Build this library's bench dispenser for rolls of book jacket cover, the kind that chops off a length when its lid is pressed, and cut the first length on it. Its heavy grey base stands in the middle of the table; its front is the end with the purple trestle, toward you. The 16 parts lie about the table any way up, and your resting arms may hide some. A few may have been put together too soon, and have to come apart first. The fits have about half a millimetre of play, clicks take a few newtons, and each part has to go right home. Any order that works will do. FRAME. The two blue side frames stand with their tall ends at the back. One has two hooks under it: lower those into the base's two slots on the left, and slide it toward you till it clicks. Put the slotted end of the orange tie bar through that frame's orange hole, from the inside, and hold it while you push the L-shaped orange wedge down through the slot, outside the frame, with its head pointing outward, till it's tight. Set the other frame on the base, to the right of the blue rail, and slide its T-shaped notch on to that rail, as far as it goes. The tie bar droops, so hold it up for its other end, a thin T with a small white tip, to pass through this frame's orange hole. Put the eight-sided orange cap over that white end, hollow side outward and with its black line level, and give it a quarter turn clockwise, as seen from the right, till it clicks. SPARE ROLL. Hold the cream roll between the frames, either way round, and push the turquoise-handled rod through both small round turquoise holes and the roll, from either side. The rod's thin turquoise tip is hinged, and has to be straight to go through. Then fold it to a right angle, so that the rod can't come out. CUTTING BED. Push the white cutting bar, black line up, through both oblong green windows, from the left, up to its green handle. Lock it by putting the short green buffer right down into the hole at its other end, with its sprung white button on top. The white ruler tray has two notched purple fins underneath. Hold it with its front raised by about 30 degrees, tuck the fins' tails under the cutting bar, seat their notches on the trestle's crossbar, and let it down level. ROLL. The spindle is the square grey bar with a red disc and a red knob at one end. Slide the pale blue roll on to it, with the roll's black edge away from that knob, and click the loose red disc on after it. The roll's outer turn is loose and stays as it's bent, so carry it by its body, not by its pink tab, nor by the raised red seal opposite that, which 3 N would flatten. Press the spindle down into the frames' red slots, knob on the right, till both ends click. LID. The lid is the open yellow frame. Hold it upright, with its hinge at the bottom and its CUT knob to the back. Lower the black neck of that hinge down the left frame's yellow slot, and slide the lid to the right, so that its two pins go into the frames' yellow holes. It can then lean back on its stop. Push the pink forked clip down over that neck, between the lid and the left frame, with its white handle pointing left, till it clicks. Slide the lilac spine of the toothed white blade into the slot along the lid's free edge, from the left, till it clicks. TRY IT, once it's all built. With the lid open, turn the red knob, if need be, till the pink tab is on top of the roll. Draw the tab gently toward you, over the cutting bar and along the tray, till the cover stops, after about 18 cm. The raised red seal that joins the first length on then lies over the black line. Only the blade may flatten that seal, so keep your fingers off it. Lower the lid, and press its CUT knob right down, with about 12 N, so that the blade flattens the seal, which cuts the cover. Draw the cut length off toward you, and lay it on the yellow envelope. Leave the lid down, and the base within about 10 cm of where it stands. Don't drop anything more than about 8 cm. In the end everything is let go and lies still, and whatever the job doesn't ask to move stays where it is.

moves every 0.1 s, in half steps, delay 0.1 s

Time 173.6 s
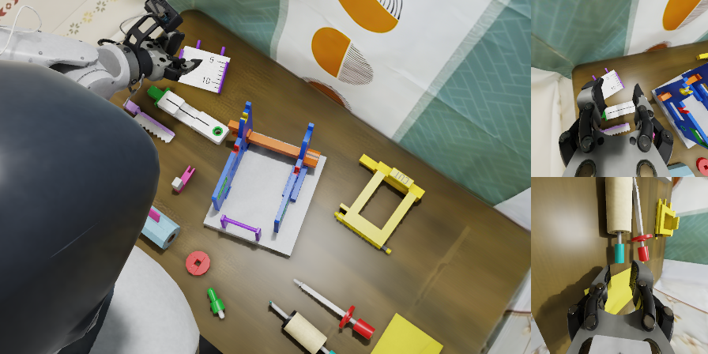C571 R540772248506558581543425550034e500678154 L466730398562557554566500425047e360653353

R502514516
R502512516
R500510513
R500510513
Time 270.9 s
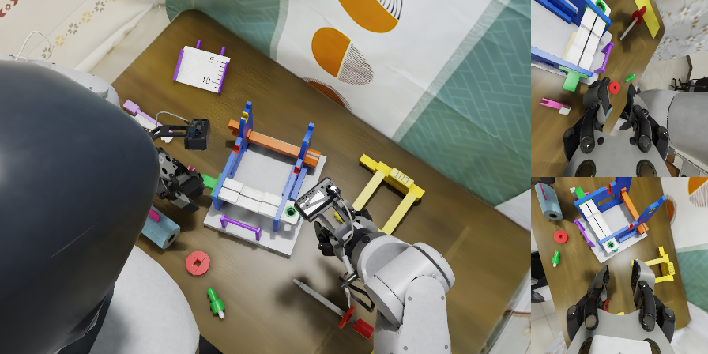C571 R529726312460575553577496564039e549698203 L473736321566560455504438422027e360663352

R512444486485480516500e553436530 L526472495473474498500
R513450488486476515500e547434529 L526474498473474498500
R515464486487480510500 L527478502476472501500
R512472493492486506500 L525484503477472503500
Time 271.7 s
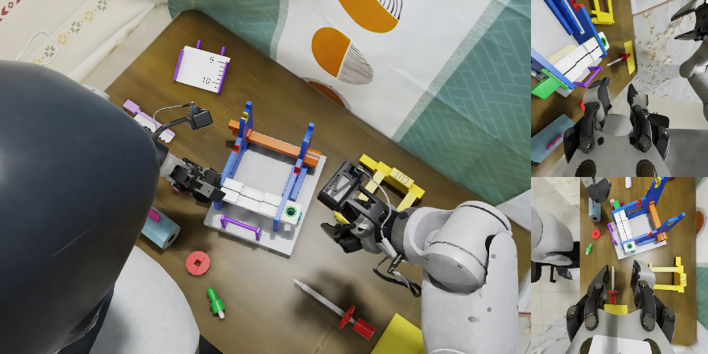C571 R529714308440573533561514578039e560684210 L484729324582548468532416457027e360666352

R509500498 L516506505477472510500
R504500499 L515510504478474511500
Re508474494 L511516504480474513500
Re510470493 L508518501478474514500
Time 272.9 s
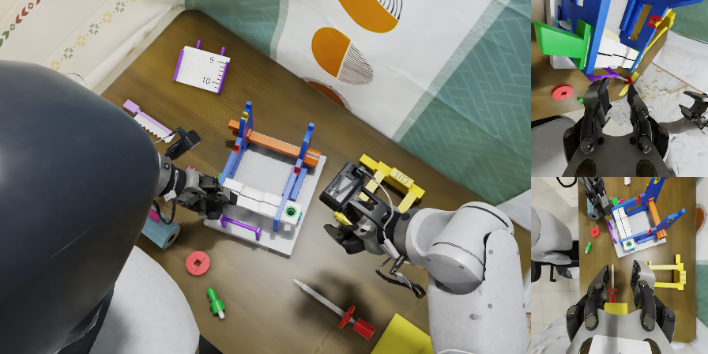C571 R530714307441574533562514578039e562677209 L485747323568573491573435522027e370678353

L484544459486484528500
L483544455486486531500
L481542444484488532500
L482538443489490531500
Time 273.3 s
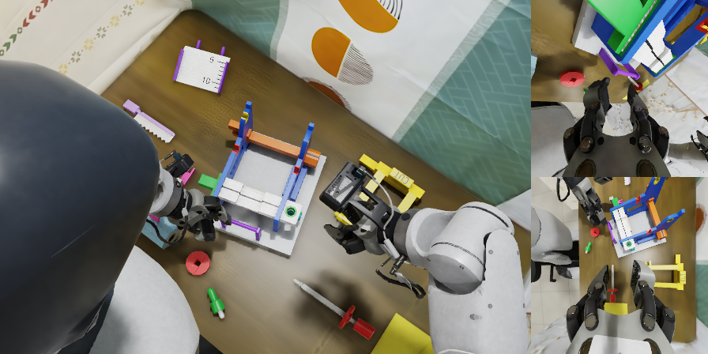C571 R530714307441574533561514578039e563676209 L481756314550586489582457537027e378684352

L490524460492496519500
Re504486499 L491520459492498519500
Re504484499 L483530450491494527500
L489520453492498519500
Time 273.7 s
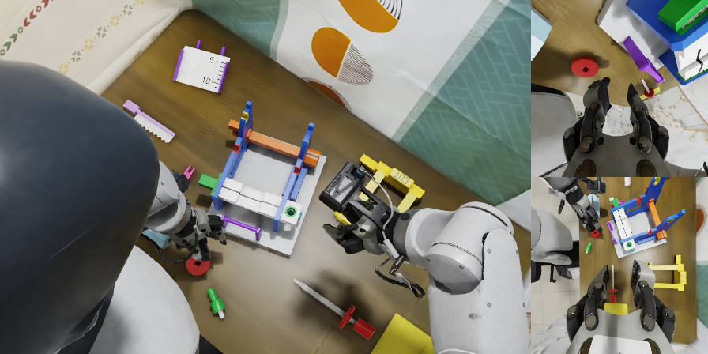C571 R530714307441574533561514578039e563675208 L478762304534593485587475543027e387689351

L490516460493498518500
L487518460494498519500
L492514456493500518500
L492514466494500515500
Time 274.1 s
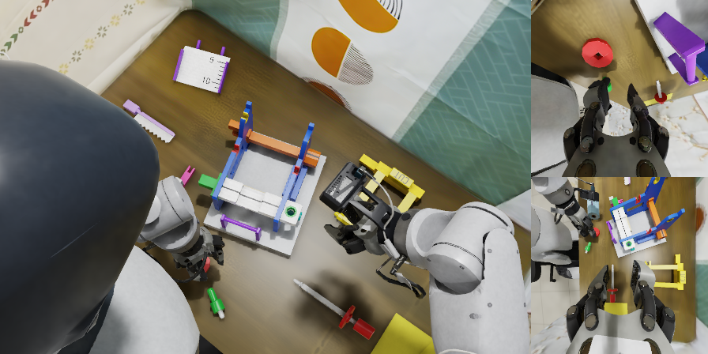C571 R530714307441574533561514578039e563675208 L476765296522595481589488545027e394693349

L496508481498500507500
L494508485498500507500
L492508483497500510500
L494508482498500507500
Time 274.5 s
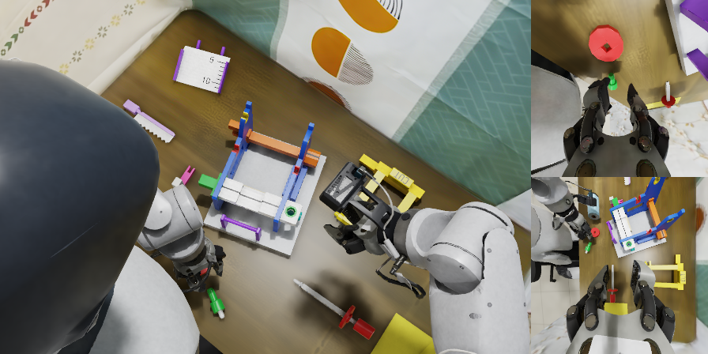C571 R530714307441574533561514578039e563674208 L475766292517596478589495545027e398694348

L495506484499500506500
L492506486498500507500
L495506486498500507500
L494508489499500506500
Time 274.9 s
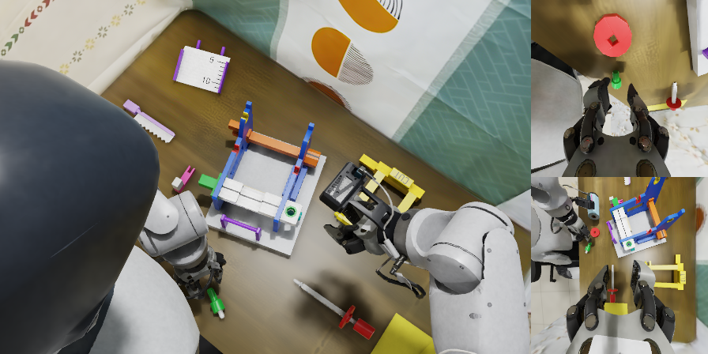C571 R530714307441574533561514578039e563674208 L474767289513596477589499545027e401695347

L497506492
Re503490500 L496504498e508492504
Re503490500 L497502500e506492505
hold
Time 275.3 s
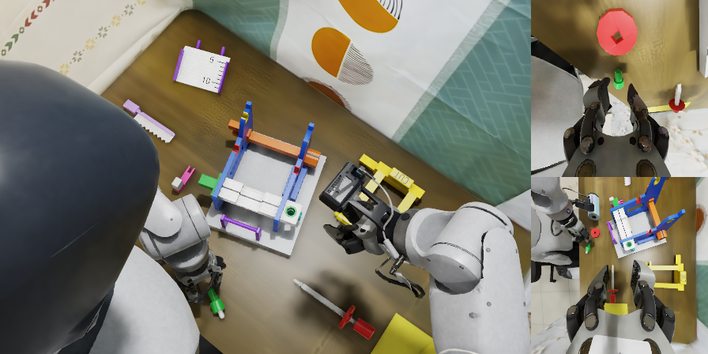C571 R530714307441573534561514578039e563674208 L474767288512596476589500545027e402695347

hold
hold
hold
hold
hold
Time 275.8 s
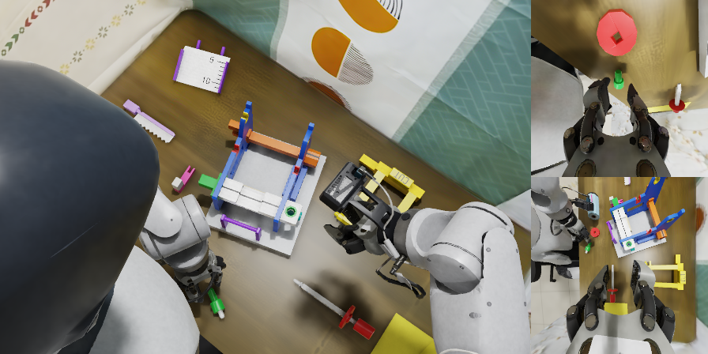C571 R530714307441574533561514578039e563673208 L474768288512597477589500545027e403695347

hold
L500516497
L501530494
L498526494500502503500
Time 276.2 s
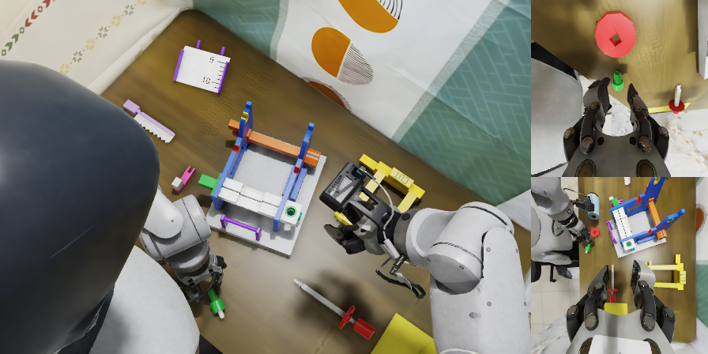C571 R530714307441574533562514578039e563673208 L474770288512597477589500545027e403695347

L500520493
L502520493
L500520493
L500516493
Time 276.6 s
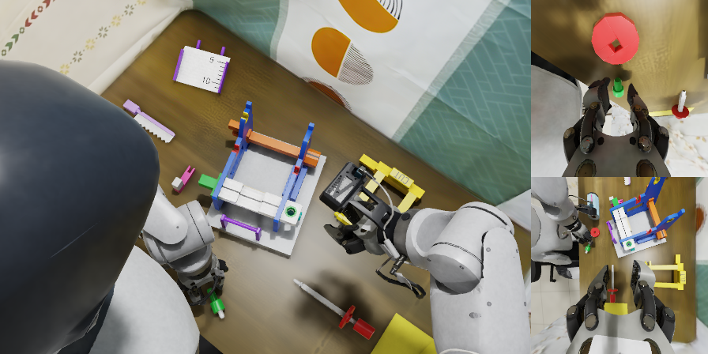C571 R530714307441574533562514578039e563673208 L475774287511597477590501544027e404697345

L500514493
L501514494
L501516494
L499510496
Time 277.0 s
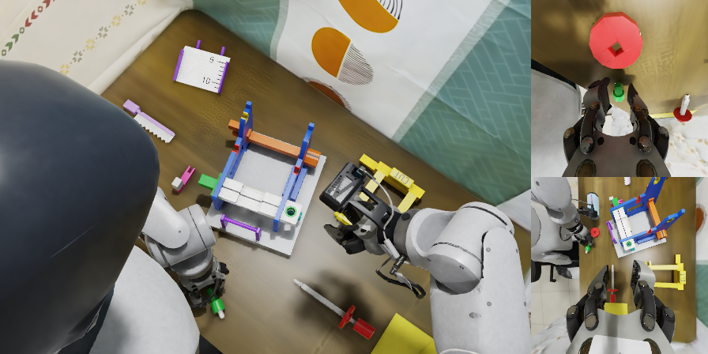C571 R530714307441574533562514578039e563673208 L475777286511597477590501544027e404698344

L498506497500500500472
L500502497500500500472
L499502496500500500485
L499500498500500500488
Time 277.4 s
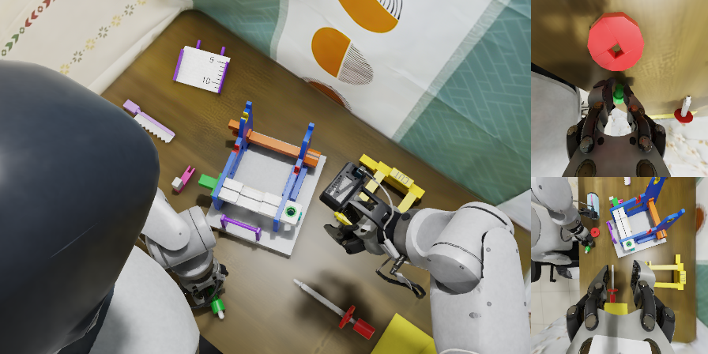C571 R530714307441574533562514578039e563673208 L475777286511597477590500544013e404698344

L499500498498500501488
L499500498498500501488
hold
hold
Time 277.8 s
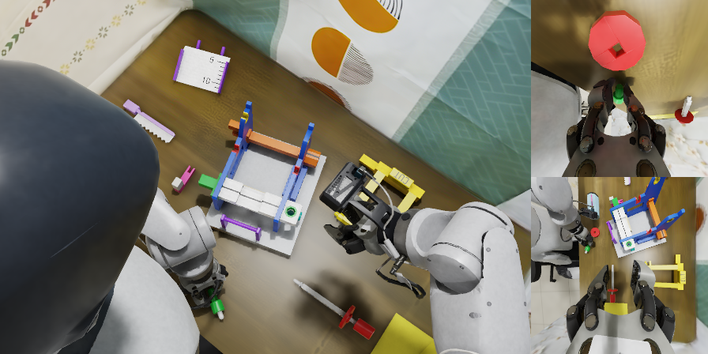C571 R530714307441574533562514578039e563674209 L475777286510597476590501544013e404698344

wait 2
R478498514 L500486500
R459498529 L500470500
R447498533 L510446507496498495490
R452498529 L519432516492494493490
R461498522 L519442518495494494490
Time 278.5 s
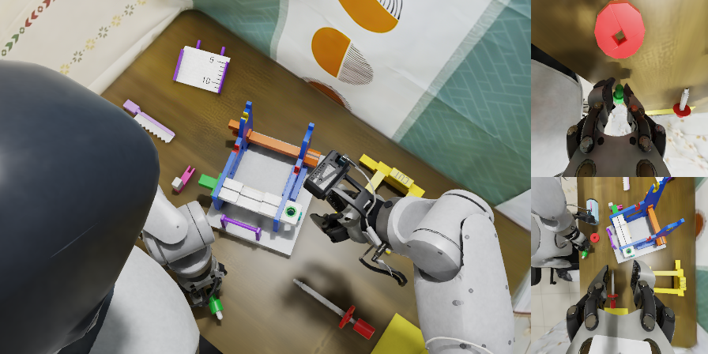C571 R522714313441574534562514577039e564676213 L475769286512596473589502546013e403696346

R478498511 L523446523491492492490
R492500503 L528442527486488491490
L535436536484486489490
L523460523491492492490
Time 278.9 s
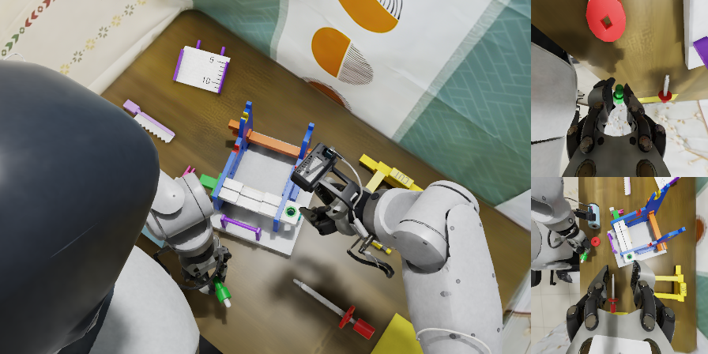C571 R520714315441573534562514578039e564677216 L480757291519592465585502552013e399692350

L525464526488492491490
L531452527482488489490
L536448541484484489490
L536450541482484489490e481476514
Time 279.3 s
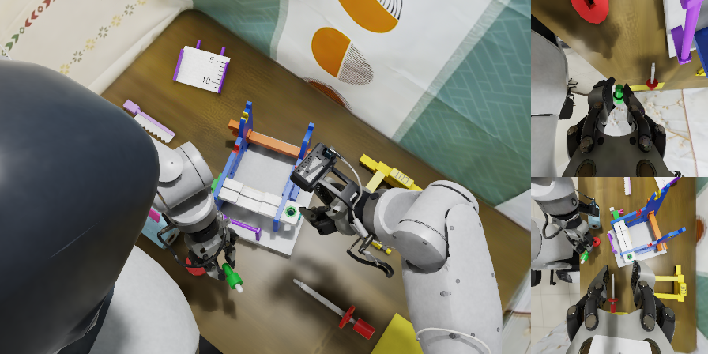C571 R520714315441573534562514578039e564677216 L485749296528586457581503558013e395689352

Re503488500 L541450541480484487490e480478513
Re503488500 L533460540486486491490
L533460537482486489490
L539456541478484487490
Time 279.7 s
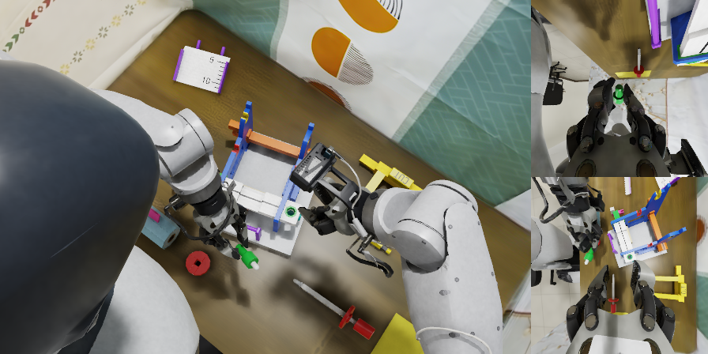C571 R520714315441574533561514578039e564676216 L493740302539576448575506566013e391686353

L532466536486484491490
L534468535483484490490
L538464537478484487490
L529474535483486490490
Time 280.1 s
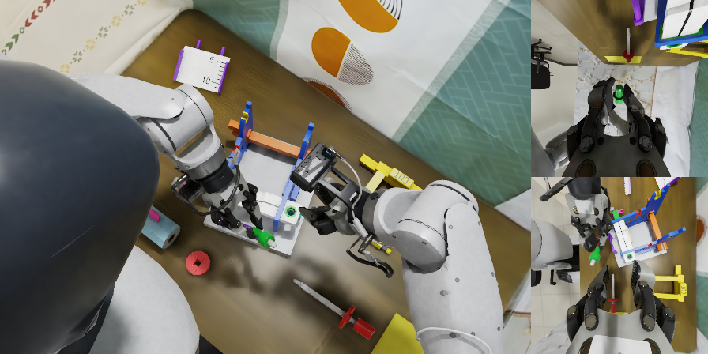C571 R520714315441574534562514578039e564676216 L500733310551565443568510573013e389686353

L526480528486488491490
L525482526486488491490
L522486526487490492490
L520488520489492496490
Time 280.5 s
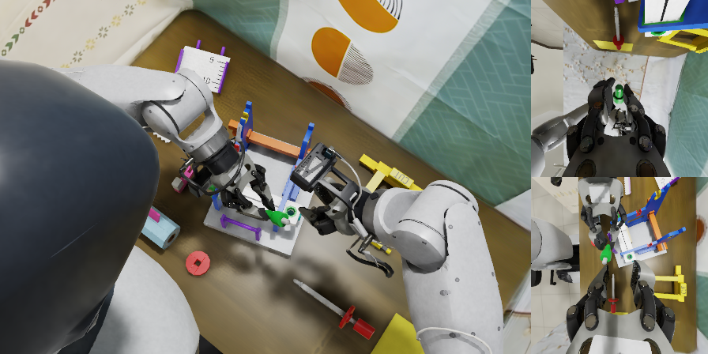C571 R520714315441574534562514578039e564675216 L505730315559555441563514577013e388687352

L515492514492494496490
L512492509494496495490
L510494510495496496490
L513494510495496496490
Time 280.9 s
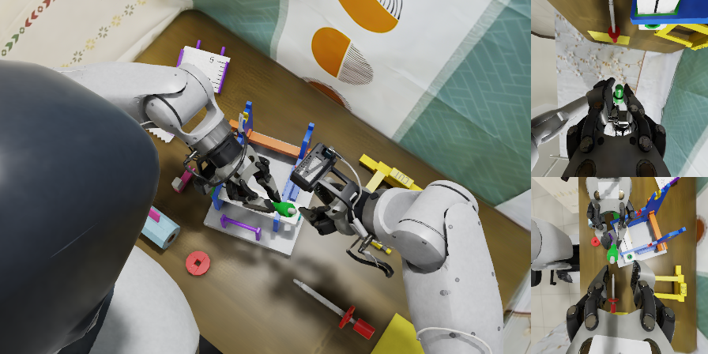C571 R520714315441574534562514578039e564675216 L507729318563551441560517578013e389688352

L512494509495496496490
L512494509495496496490
L512494509495496496490
L506494505
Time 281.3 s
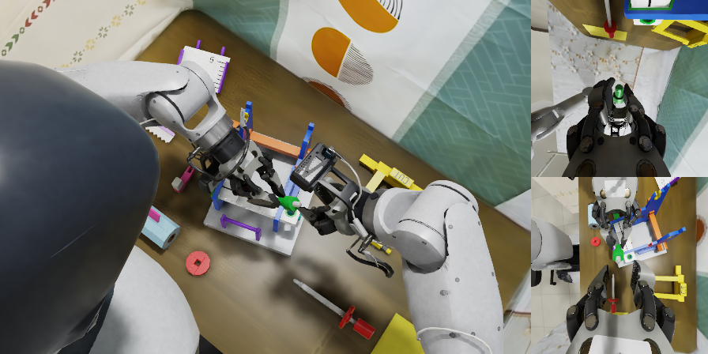C571 R520714315441574534562514578039e564676216 L509728320566547441558518579013e389689351

L501496502
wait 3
R491516504499500506500
R483528508499498508500
R486528505498498507500
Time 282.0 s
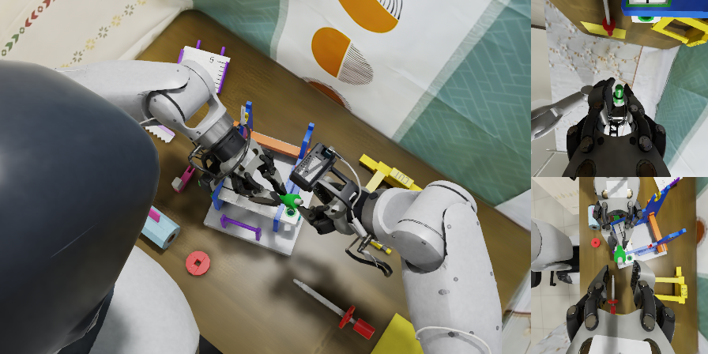C571 R518717316439572533561515578039e564676216 L510728320566547441558519579013e389689351

R488522507
R486520508
R485518506500500503500
R486514505
